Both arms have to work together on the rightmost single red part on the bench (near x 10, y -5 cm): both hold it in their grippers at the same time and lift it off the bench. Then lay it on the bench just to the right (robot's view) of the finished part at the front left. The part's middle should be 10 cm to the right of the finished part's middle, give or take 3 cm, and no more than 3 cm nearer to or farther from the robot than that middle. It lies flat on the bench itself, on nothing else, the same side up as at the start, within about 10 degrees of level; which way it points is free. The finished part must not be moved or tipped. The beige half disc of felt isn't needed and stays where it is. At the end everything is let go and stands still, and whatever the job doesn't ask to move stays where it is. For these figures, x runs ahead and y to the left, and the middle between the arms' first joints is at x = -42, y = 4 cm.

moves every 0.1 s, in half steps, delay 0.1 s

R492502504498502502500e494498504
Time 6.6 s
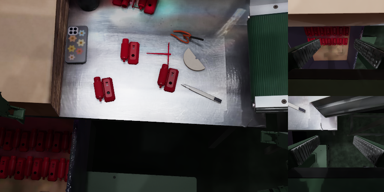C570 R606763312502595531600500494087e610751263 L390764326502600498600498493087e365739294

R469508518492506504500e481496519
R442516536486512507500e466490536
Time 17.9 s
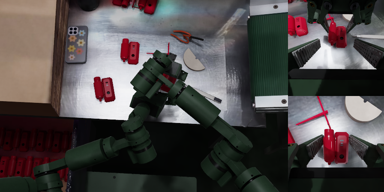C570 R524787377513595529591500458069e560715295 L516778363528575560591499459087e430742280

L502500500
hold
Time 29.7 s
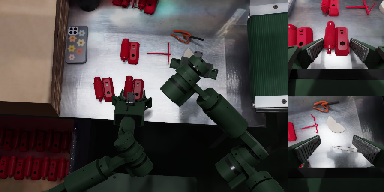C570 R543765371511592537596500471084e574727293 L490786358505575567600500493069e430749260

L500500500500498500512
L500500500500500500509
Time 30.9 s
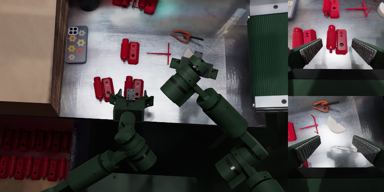C570 R543766371511592537596500471084e574727293 L490780357503579561600501494079e435746262

L500476496492500500500e506488528
L500470498492500500500
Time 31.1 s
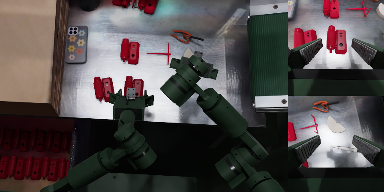C570 R543766371511592537596500471084e574727293 L490779356503580559600500494079e435745264

L502472496492500498500
L502484498
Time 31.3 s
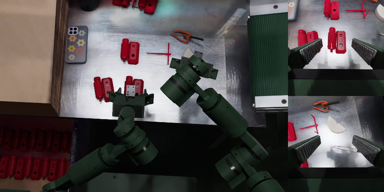C570 R543766371511592537596500471084e574727293 L490776356503582557600500494079e437743266

L502494502e491500521
Le489502519
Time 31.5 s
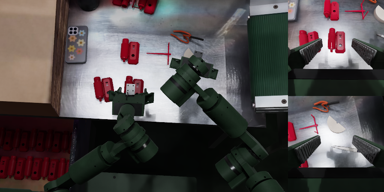C570 R543766371511592537596500471084e574727293 L490774356504583556600500494079e438742267

hold
hold
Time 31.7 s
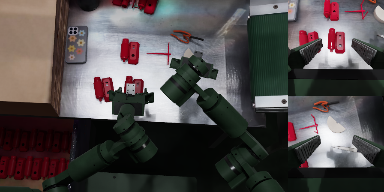C570 R543766371511592537596500471084e574727293 L490774356504583556600500494079e437742269

hold
hold
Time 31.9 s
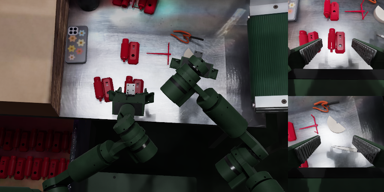C570 R543766371511592537596500471084e574727293 L490774356504583556600500494079e437742269

hold
hold
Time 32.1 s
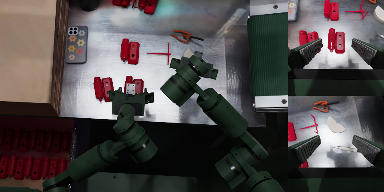C570 R543766371511592537596500471084e574727293 L490774356504583556600500494079e437742269

hold
hold
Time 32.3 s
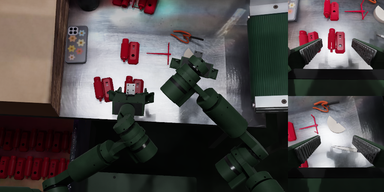C570 R543766371511592537596500471084e574727293 L490774356504583556600500494079e437742269

hold
hold
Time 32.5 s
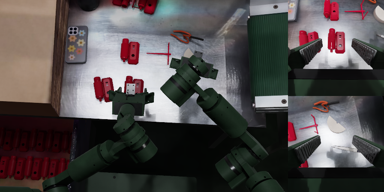C570 R543766371511592537596500471084e574727293 L490774356504583556600500494079e437742269

hold
hold
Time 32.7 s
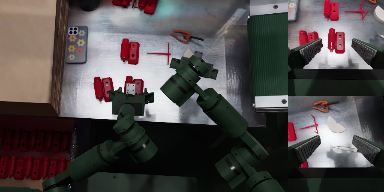C570 R543766371511592537596500471084e574727293 L490774356504583556600500494079e437742269

hold
hold
